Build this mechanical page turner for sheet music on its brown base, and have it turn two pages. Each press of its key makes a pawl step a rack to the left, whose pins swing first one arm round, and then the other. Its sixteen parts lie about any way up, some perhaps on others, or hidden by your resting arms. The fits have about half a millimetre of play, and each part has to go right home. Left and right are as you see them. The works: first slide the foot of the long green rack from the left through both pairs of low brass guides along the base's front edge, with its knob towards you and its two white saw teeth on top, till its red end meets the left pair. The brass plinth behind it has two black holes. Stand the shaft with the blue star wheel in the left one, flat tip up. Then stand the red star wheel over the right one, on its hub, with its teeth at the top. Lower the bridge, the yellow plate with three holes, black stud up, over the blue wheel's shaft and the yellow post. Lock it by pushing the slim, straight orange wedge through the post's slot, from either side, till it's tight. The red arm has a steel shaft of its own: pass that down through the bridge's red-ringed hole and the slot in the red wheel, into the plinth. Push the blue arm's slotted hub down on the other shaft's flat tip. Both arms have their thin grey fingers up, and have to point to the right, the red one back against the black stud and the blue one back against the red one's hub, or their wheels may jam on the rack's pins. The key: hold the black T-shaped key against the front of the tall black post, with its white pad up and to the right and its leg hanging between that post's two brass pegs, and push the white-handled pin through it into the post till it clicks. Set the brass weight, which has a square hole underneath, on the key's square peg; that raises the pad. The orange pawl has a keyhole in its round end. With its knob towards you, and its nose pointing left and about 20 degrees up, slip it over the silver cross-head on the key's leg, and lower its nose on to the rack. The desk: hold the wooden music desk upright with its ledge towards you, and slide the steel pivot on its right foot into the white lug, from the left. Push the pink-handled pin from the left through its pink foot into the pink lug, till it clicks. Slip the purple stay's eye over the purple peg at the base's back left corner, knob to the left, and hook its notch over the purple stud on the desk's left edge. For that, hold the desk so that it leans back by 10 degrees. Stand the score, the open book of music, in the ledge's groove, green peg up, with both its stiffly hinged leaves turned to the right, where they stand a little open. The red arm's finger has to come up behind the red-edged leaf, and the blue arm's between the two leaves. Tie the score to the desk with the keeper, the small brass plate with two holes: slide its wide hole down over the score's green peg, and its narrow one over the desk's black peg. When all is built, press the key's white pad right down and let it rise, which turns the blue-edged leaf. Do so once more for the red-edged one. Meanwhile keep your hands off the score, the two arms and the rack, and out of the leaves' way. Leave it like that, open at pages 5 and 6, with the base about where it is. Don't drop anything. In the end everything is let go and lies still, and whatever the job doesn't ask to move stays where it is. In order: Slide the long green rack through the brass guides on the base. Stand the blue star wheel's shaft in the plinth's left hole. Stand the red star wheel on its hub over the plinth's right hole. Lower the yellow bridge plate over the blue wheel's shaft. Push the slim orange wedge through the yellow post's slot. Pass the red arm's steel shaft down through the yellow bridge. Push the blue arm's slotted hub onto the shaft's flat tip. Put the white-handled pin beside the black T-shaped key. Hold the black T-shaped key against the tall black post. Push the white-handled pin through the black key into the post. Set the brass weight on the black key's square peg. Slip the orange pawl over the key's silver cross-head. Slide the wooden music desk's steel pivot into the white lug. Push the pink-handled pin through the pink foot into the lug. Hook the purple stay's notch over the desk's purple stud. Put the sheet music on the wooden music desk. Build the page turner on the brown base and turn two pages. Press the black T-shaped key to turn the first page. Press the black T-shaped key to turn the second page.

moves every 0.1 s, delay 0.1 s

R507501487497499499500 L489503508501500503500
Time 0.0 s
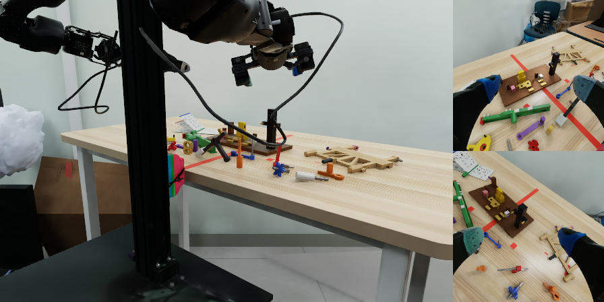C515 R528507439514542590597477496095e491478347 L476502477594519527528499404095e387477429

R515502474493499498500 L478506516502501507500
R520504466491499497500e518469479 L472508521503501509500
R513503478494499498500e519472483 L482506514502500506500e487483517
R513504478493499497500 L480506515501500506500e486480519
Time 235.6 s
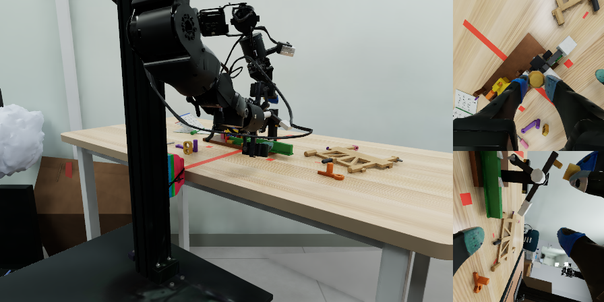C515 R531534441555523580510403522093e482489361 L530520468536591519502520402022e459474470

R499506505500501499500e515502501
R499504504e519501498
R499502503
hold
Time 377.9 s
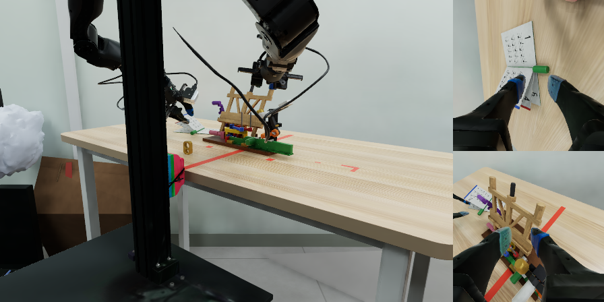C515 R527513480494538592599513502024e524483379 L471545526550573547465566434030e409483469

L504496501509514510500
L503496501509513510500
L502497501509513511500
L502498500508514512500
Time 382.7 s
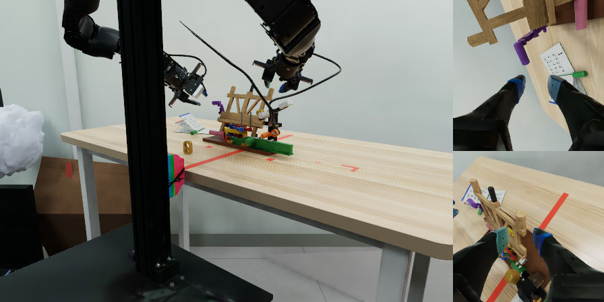C515 R535516488485553583595531497030e527481393 L485527517563556554446582478030e405478471

L504502500497494491500
L505502499496493490500
L505503499496493490500
L504503500495493487500
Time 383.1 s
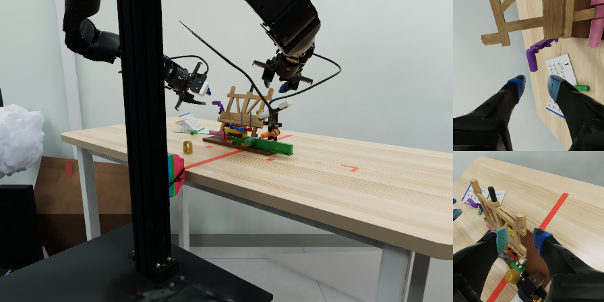C515 R535516488485553583595531497030e527481393 L488526517566548558461588472030e406481469

L503504501495492485500
L501505500496495492500
L499506498497498498500
L498503499
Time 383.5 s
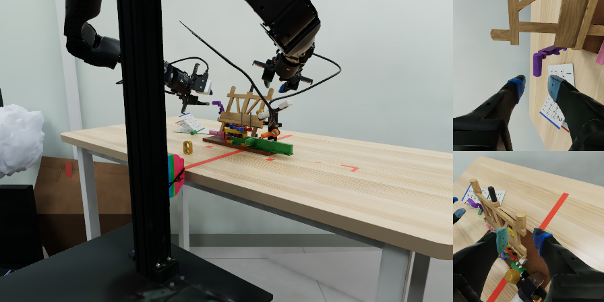C515 R535516488485553583595531497030e527481393 L489526517568541560475591466030e407483467

L499504498
L499504498
L499503498
L499502499
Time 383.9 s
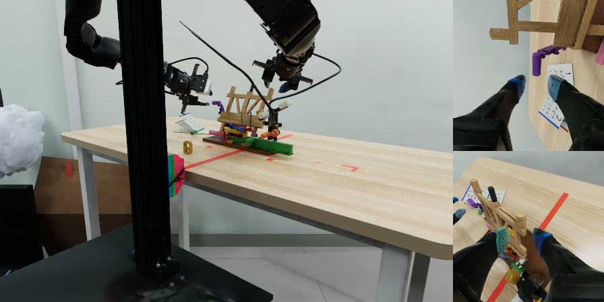C515 R535516488485553583595531497030e527481393 L489527517568542560475591465030e407483467

hold
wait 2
R499503505 L503503504
R498506509499500500500 L506505507
R498507510 L508503509
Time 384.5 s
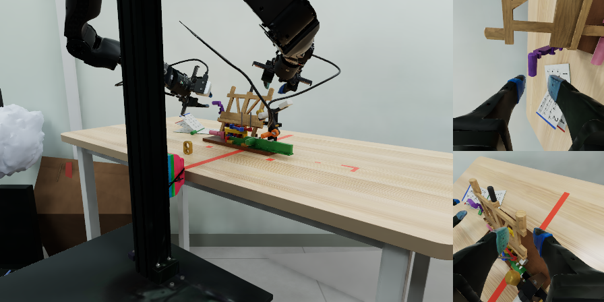C515 R535517489485553583595532497030e527481394 L489528518568543560475590464030e408484467

R500503507 L506500507
R500503505 L505500506
R500503505 L505501505
R499503507 L507501505
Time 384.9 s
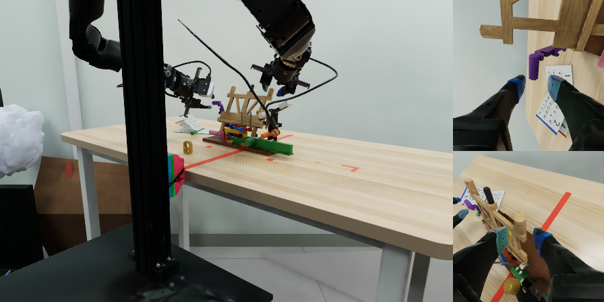C515 R534519492485554583595532496030e526481397 L491529520567543561476590463030e411485467

R500503507 L507501505
R500504507 L506501505
R500502504 L504500504
R500501502499500500470 L503499503501500500470
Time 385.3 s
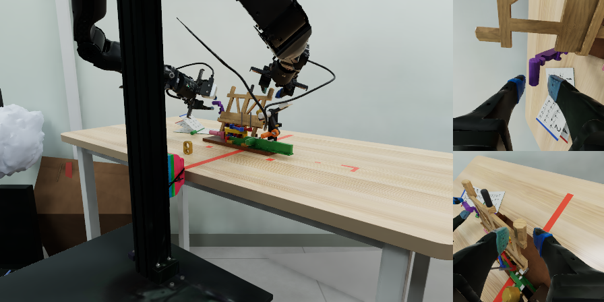C515 R533520494485554583595532496030e525481400 L492531522567543561476590463030e413485468

R501500501500500500470 L502498502501500500470
R501499501500500499484 L502498501501501500485
R501500500500500499486 L502499500500501501489
R501499500500500500486 L501499500500501501489
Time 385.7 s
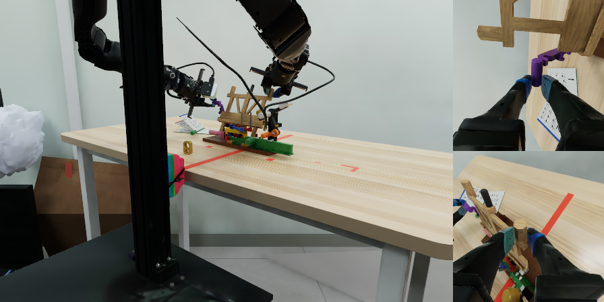C515 R533521494485554583595532497015e525481400 L493530522567542561477590464013e414485468

R501500500500500500486 L501500500500501500489
hold
hold
hold
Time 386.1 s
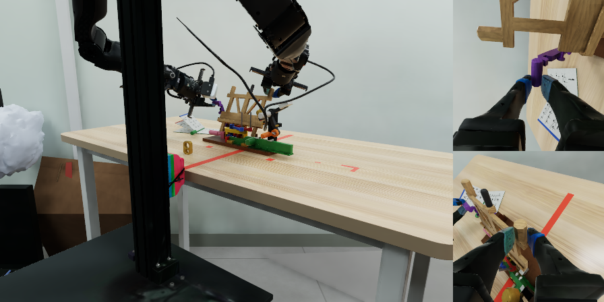C515 R533521494485554583595532497015e525482399 L493530523567542561476590464013e414485468

hold
R498498495503500497490
R495497491506501494490
R492495490508501494490
R492495491507500494490
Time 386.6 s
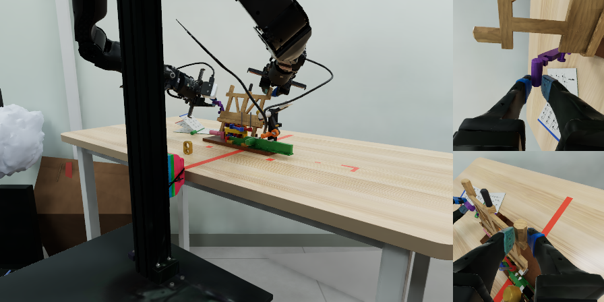C515 R532519492488549586597526498015e525483396 L493530523567542561476590464013e414485468

R495497494504500496490
R495498494504500497490
R495498494504500496490
R495498493504500496490
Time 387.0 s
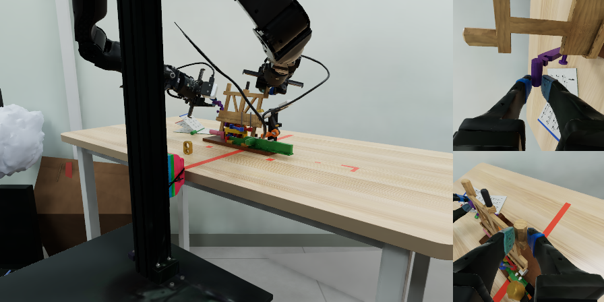C515 R530518490491544589598520500015e524484391 L493530523567542561476590464013e414485468

R495498494504500496490
R495499493504500496490
R495499493504500496490
R496499495503501497490
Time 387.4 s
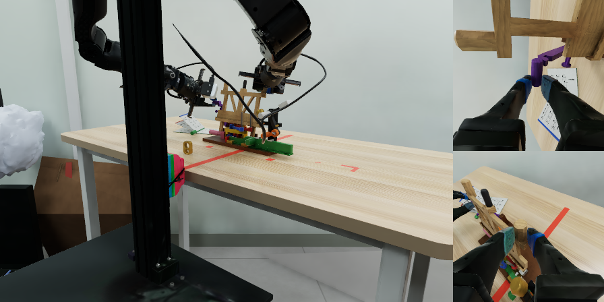C515 R528517488493539592599515501015e523485388 L493530523567542561476590464013e414485468

R498500497
R500501498
hold
hold
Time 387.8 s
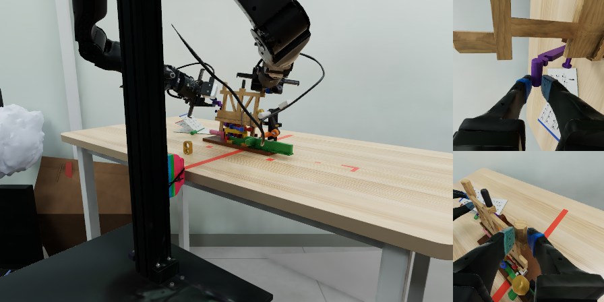C515 R527517487494538592599513501015e523485387 L493530523568542561476590464013e414485468

hold
hold
L498501497504499499490
L496502495507498497490
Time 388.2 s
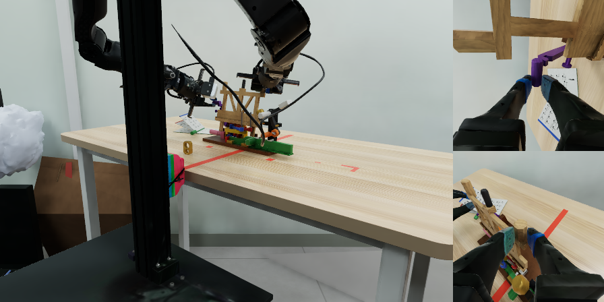C515 R527517487494538592599513501015e523485386 L493530522568541561476591465012e414486468

L496503494509498496490
L496503494509498496490
L495503494509498496490
L495503495508498496490
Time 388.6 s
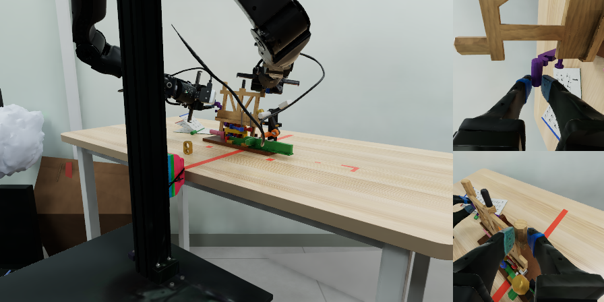C515 R527517487494538593599513501015e523485386 L492530520569529566482596477012e414487465

L495503496506499496490
L495503497505499496490
L495504497505499496490
L496504497504499496490
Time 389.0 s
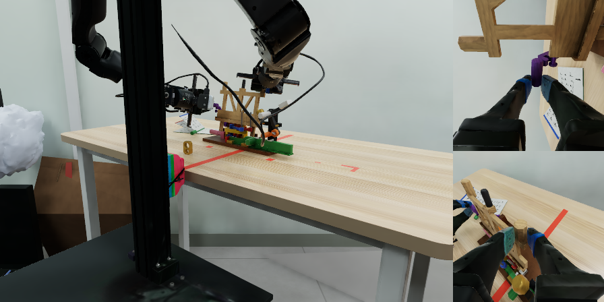C515 R527517487494538593599513501015e523485386 L491531519570517569489598487012e415489463

L498502496504499498490
L500501495503498501490
L502501494503497501490
L501501494503497501490
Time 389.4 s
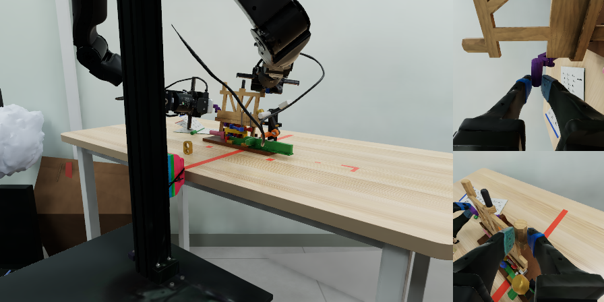C515 R527517487494538592599513501015e523485386 L491531517568513572489599492012e417491461

L499503495503499498490
L498504496504501495490e507507488
L496504497503502494490e507507488
L495505498500502494490
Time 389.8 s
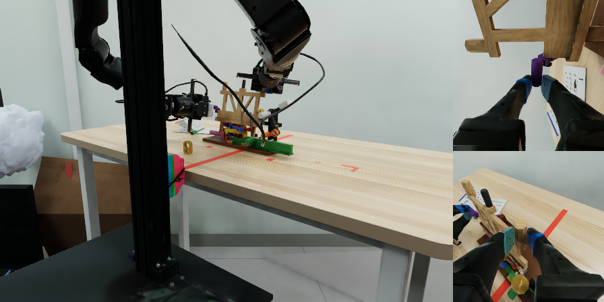C515 R527517487494538592599513501015e523485386 L490532517569506572495600497012e419492459

L495504500500501495490
L496503501501501496490
L497502501
L497502501
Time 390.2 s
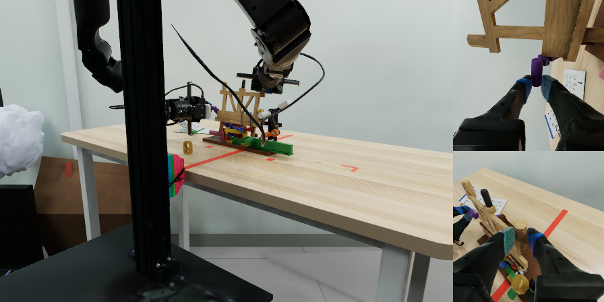C515 R527517487494538592599513501015e523485386 L489532516571501570500600498013e420493457

L498501501
L498501500
L497501500
L498501501
L498501500
L498502500
hold
L499501499
L499501500
L499501499
L499500499
L500500500
R500500500500500500514 L500500500500500500514
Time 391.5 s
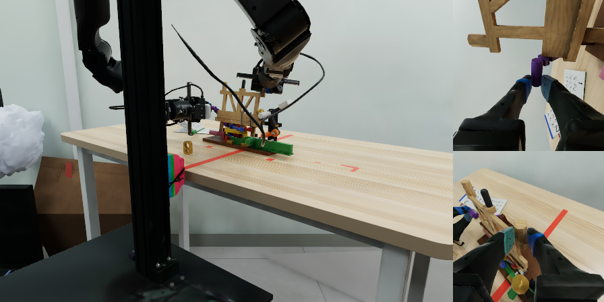C515 R527517487494538592599513501015e523485386 L489532516571501570501600498013e420493457

R500500500500500500509 L500500500500500500512
R500499500500499500506 L500500500500500500509
R498498501 L502497502
R498498501 L502497502
